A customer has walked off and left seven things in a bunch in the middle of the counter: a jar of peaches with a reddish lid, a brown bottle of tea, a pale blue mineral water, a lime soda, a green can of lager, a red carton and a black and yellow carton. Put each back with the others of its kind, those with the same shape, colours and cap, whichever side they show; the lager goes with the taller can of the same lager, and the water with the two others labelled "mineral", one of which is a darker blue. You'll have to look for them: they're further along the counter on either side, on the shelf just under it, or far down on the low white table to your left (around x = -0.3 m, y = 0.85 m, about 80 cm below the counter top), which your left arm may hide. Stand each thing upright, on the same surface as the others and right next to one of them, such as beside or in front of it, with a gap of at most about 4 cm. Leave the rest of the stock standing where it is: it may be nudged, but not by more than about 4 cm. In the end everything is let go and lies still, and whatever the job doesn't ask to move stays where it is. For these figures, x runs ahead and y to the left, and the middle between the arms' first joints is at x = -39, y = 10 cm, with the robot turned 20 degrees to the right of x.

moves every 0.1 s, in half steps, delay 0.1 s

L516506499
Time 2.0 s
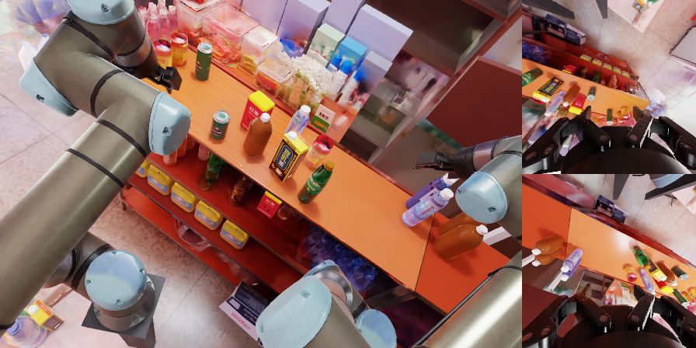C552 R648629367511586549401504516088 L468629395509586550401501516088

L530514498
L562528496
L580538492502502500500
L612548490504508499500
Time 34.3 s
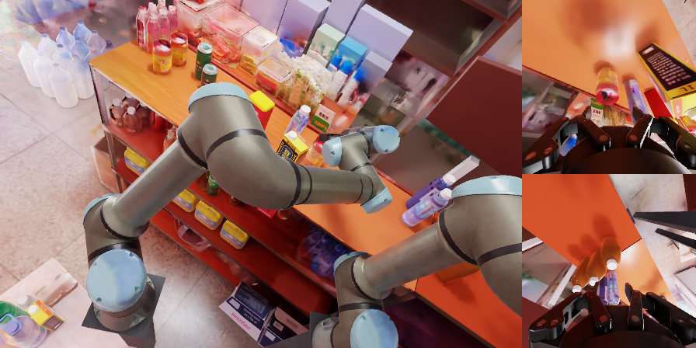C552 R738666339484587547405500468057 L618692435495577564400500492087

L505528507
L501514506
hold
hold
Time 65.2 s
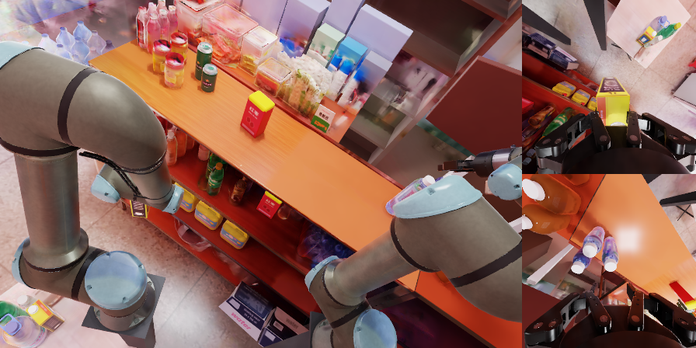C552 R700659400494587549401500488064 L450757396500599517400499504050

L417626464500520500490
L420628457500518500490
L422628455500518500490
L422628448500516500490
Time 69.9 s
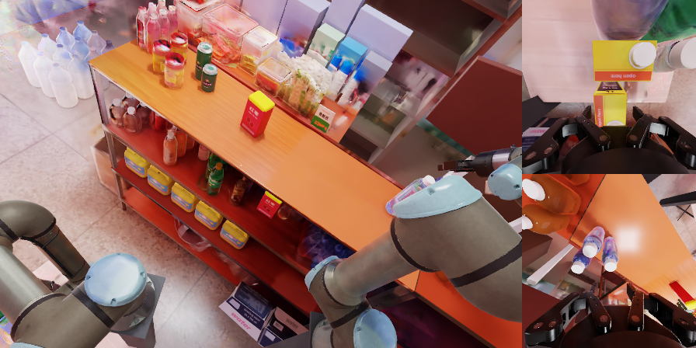C552 R700659400494587549401500488064 L385891329510599513419500559087

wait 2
R483504507500500500525 L498484498
R469506517500500500525 L498468498
R433512532500498500524 L495440497
R413512542502496500511 L495424497
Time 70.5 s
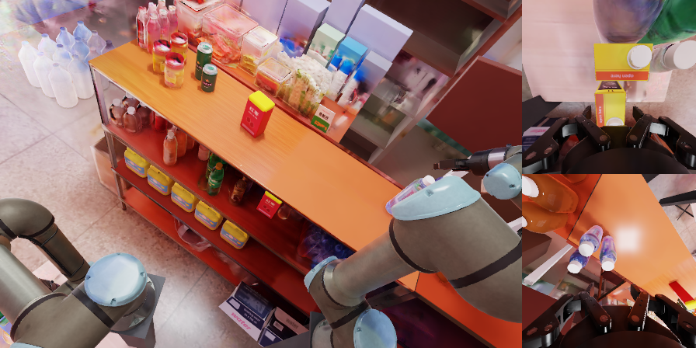C552 R695661402494587549401500488088 L385886329510599513419500559087

R379518557504492501500 L495404497
R368518563504490501500 L496394499
R355520568506484501500 L496408499
R355518568506482501500 L496430499
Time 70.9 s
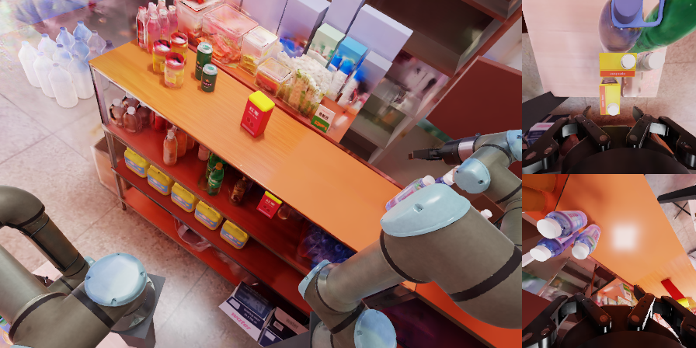C552 R673664413491586551402500482088 L385868329510599513419500559087

R355518568509478502500 L498466498
R355520568507478503500 L498484500
R355522568509476502500
R353522568509476502500
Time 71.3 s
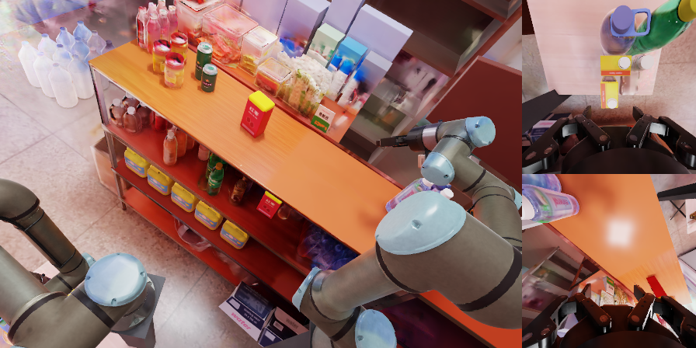C552 R647667425483583553405500469088 L384864328510599513419500559087

R355520568509474504500
R354520566507474505500
R355518568507474505500
R355520568509476504500
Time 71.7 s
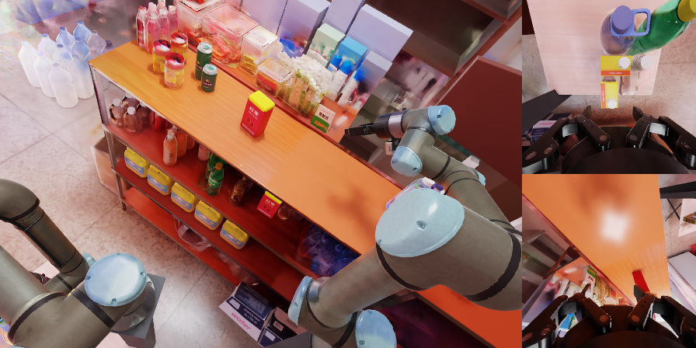C552 R621671437472579554411500454088 L384864328510599513419500559087

R355520568509476504500
R355520568507476505500
R353518568507474505500
R355520568507474507500
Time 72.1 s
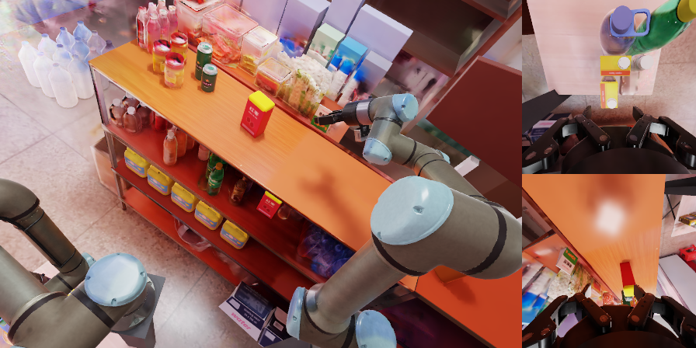C552 R595675450462576553419500441088 L384864328510599513419500559087

R357522568507476507500
R360526567505478507500
R379528559505482505500
R398530551505484503500
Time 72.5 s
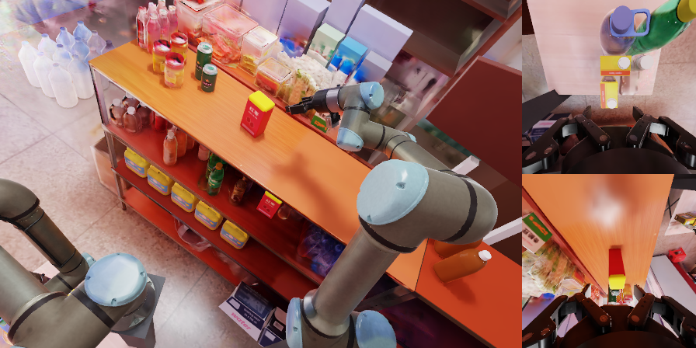C552 R570679462451572550429500430088 L384864328510599513419500559087

R430530539502490502500
R449528531500494502500
R476518515
R487508507
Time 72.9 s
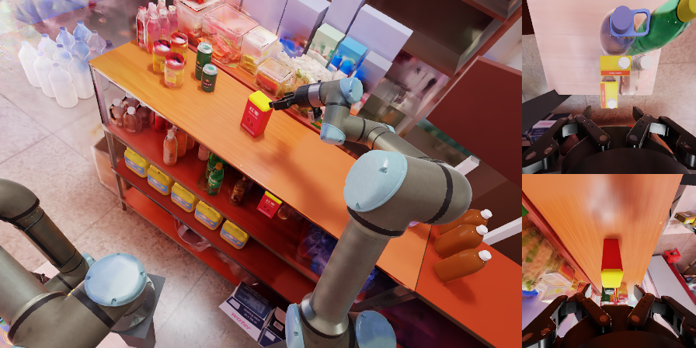C552 R560684468448571548432500427088 L384864328510599513419500559087

hold
hold
R489508506
R484518511
R472536524
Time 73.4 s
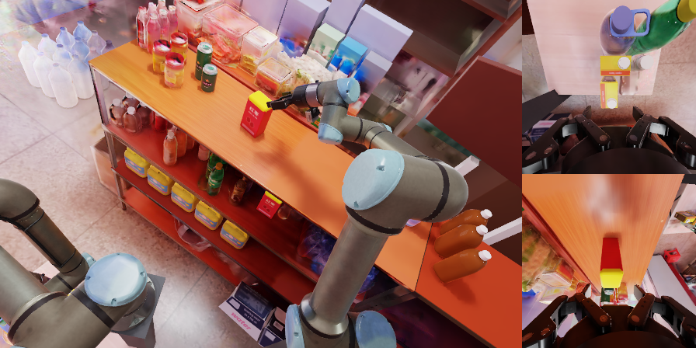C552 R559686469448571548432500427088 L384864328510599513419500559087

R465546529
R464548532
R469542529
R476532523
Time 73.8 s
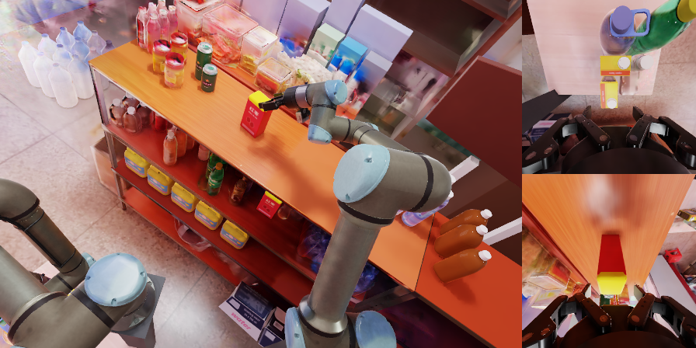C552 R553694474448571548432500427088 L384864328510599513419500559087

R479528518
R484520513500502500460
R488518513500502500460
R493508507500500500460
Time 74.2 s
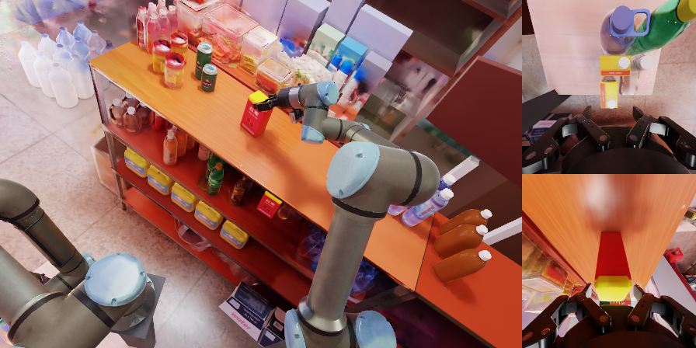C552 R550698477449571548431500427071 L384864328510599513419500559087

R496502503500500500460
R498500498500500500460
R500500498500500500460
R500500498500500500460
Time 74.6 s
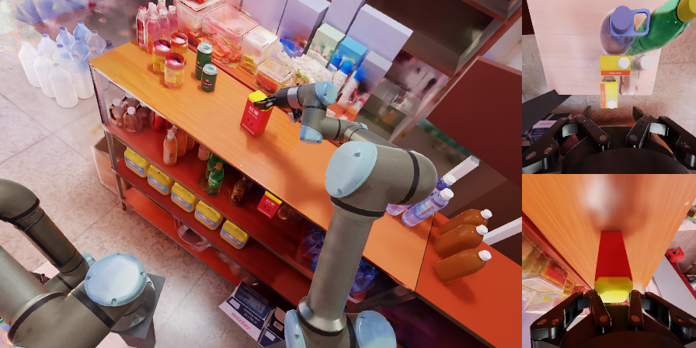C552 R550698477449571549431500427053 L384864328510599513419500559087

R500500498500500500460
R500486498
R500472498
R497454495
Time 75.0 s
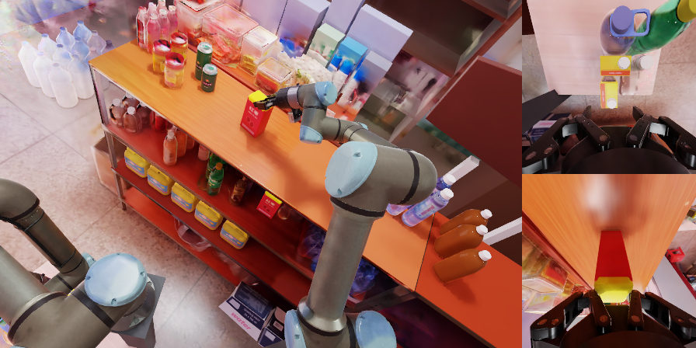C552 R550698477449571548431499428053 L384864328510599513419500559087

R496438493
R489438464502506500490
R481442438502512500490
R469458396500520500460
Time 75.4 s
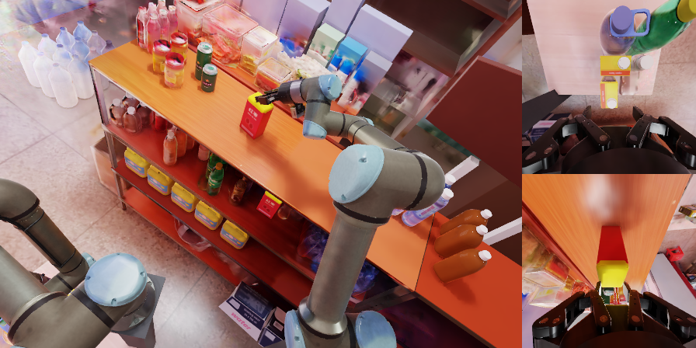C552 R548688472450571550429500430042 L384864328510599513419500559087

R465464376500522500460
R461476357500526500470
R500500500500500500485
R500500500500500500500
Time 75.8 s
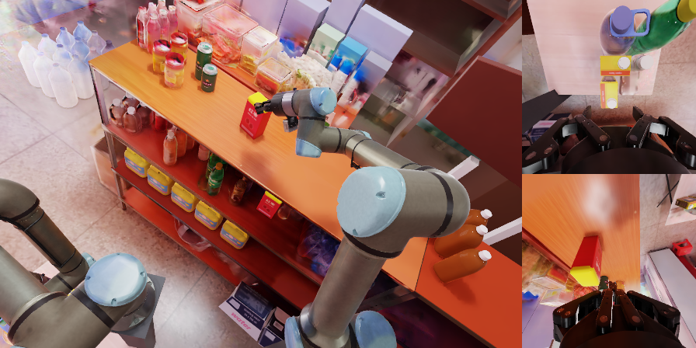C552 R542684452457571556421500439001 L384864328510599513419500559087

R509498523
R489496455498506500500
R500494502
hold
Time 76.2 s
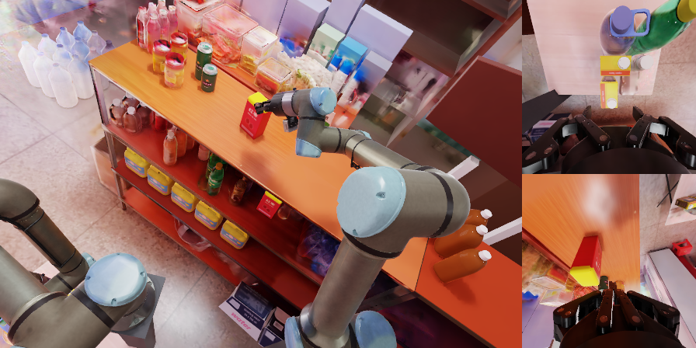C552 R543684454456571555422499438001 L384864328510599513419500559087

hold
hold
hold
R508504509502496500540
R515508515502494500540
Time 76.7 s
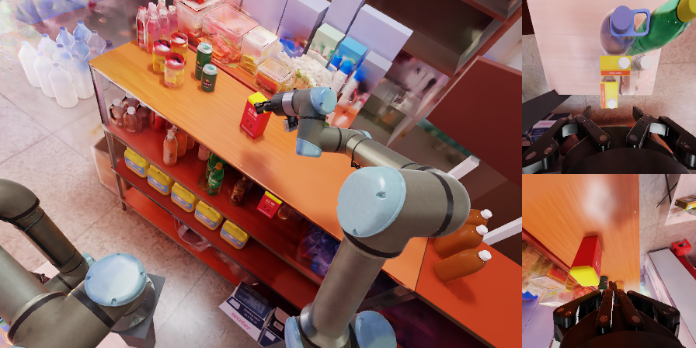C552 R543684455456571555422499437002 L384864328510599513419500559087

R521510524502490500540
R521510524500490500540
R524512526500488500540
R524512526500490500540
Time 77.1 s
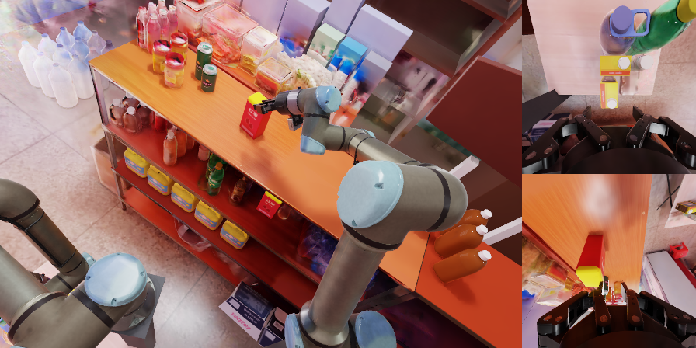C552 R547686459452571552426500432052 L384864328510599513419500559087

R522512526500490500536
R520512527500492500524
R520516527500492500512
R518516527500494500500
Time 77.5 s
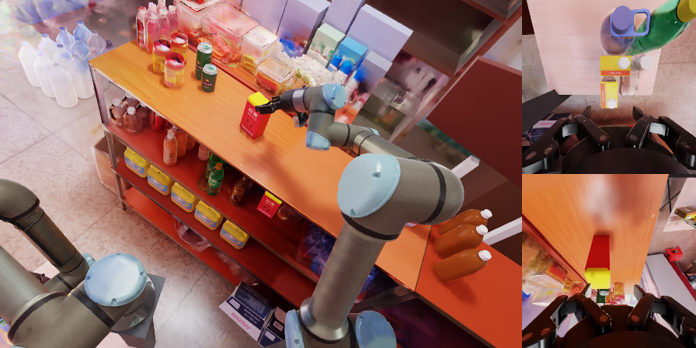C552 R551688464449571549430500428088 L384864328510599513419500559087

R514518528
R512520528500496500500
R503530534
R495538538
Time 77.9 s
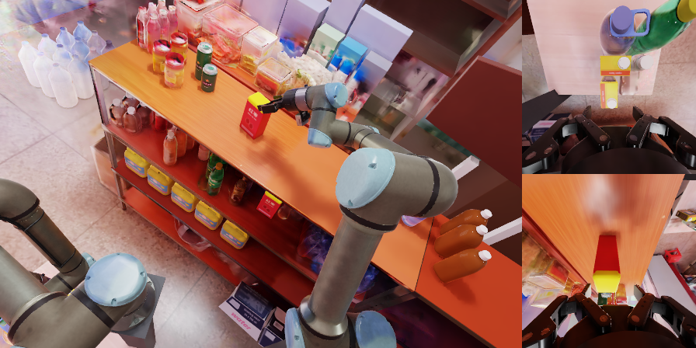C552 R553692469448571548432500427088 L384864328510599513419500559087

R484538534
R480532524
R481524516
R484520513
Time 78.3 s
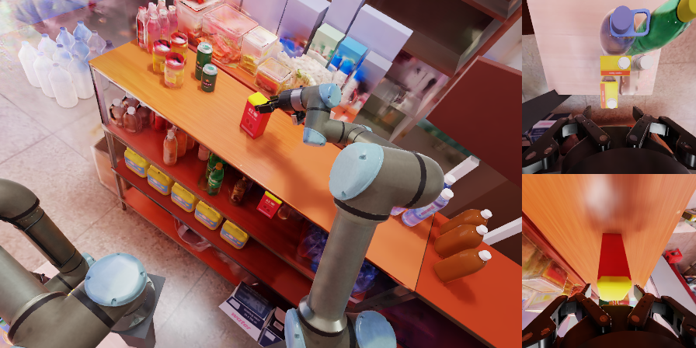C552 R551698474448571548432500427088 L384864328510599513419500559087

R489510506500500500460
R493502504500500500460
R496498501500500500460
R498498500500500500460
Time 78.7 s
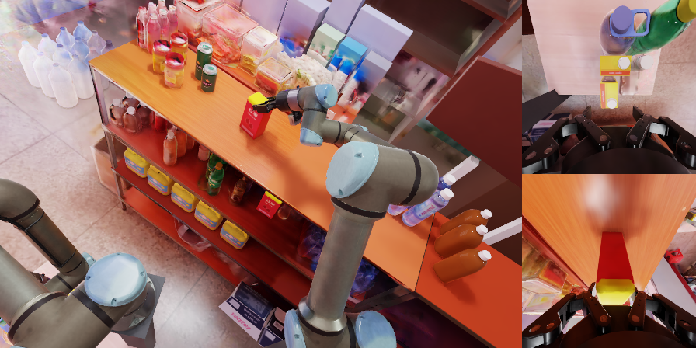C552 R550699476448571548432500427058 L384864328510599513419500559087

R498500498500500500460
R500502498500500500460
R500502498500500500460
R500502498500500500460
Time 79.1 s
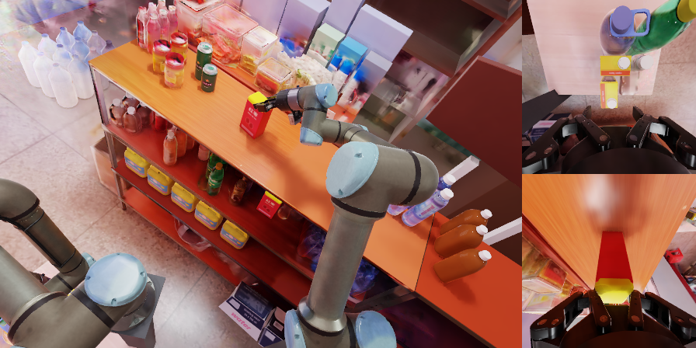C552 R550699476448571548432500427054 L384864328510599513419500559087

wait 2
R500492498
R500484498
R498470498
R498456500
R497452496
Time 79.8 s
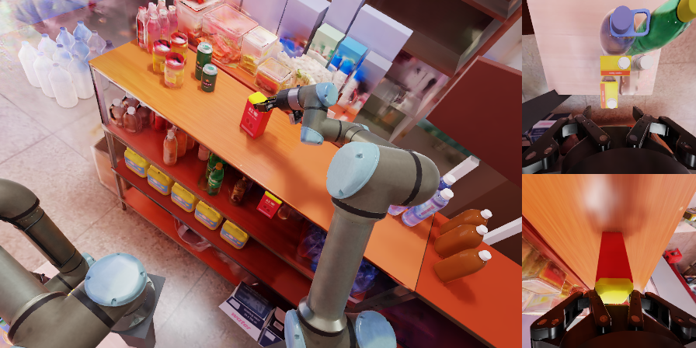C552 R550696475448571547432499427053 L384864328510599513419500559087

R494458491502502500490
R495472493
R495482497
R498490500
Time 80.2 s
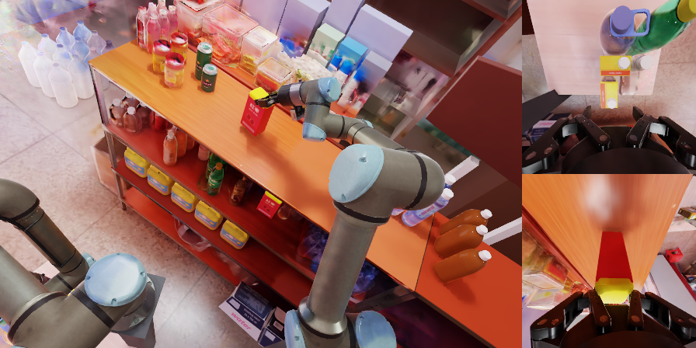C552 R549692474449571548431500427053 L384864328510599513419500559087

R498490500
R498490500
R498490500
R498490500
R498492500
R498496500
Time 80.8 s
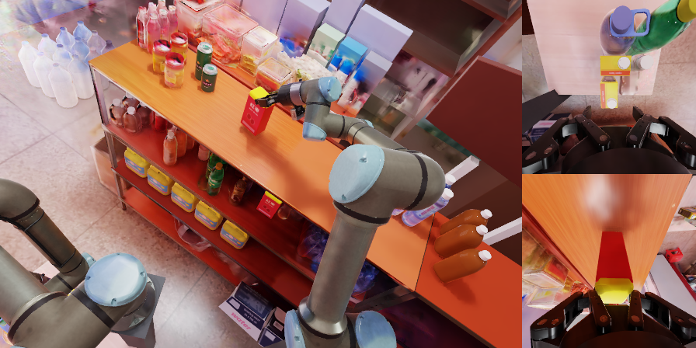C552 R549691474449571548431500427053 L384864328510599513419500559087

hold
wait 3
R497490486500502500490
R493480473500504500490
R483472438500512500490
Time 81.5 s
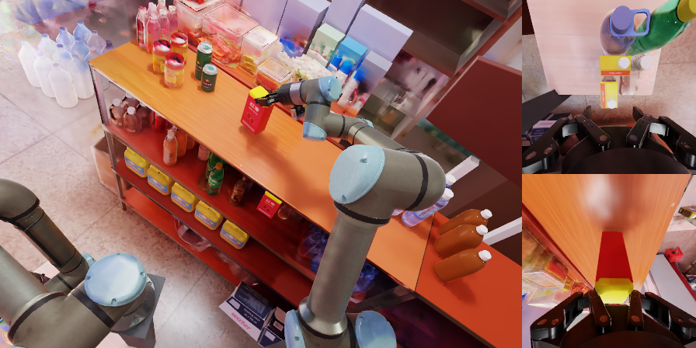C552 R549689472449571549431500428053 L384864328510599513419500559087

R477472415500516500490
R468476380500524500490
R465480364500526500490
R461492349500530500490
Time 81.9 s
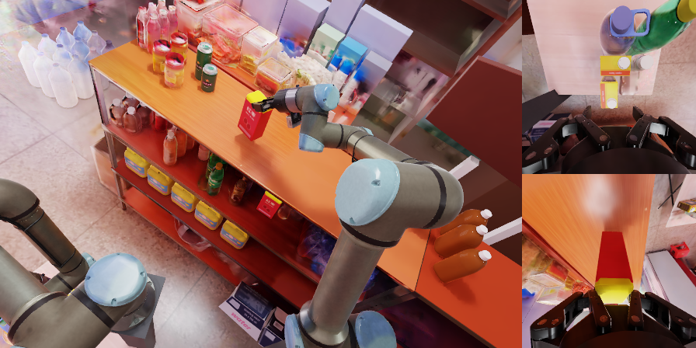C552 R543684453456571556422500438053 L384864328510599513419500559087

R464496350500530500490
R466508350500532500490
R468514349498534500490
R474534350498536500490
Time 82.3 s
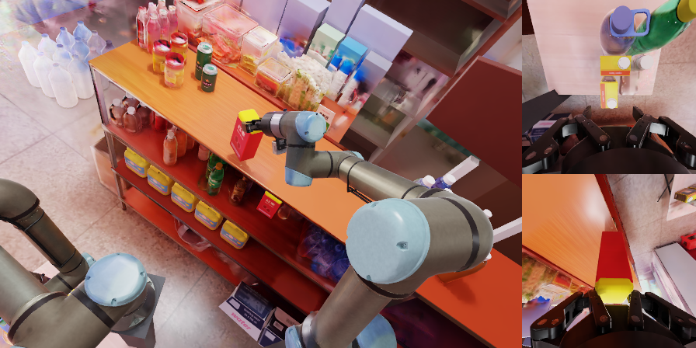C552 R537684426468570563411500454053 L384864328510599513419500559087

R479544355500538500490
R490574369500540498490
R498590380500542500490
R515618401500542500490
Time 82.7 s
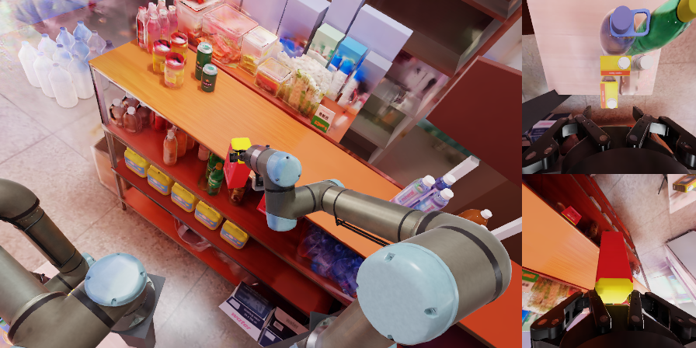C552 R534695402484570569403500477053 L384864328510599513419500559087

R523634414500544500490
R537648440498542498490
R541650451498540498490
R554652473498538498490
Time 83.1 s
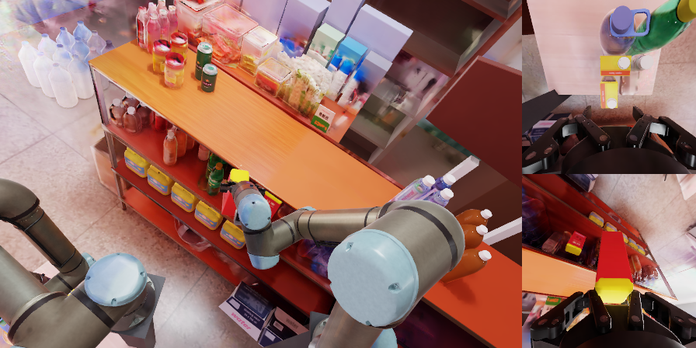C552 R539719390502570571400500503053 L384864328510599513419500559087

R557652480500538498490
R567650499500536498490
R569648509500534498490
R576642523500532498490
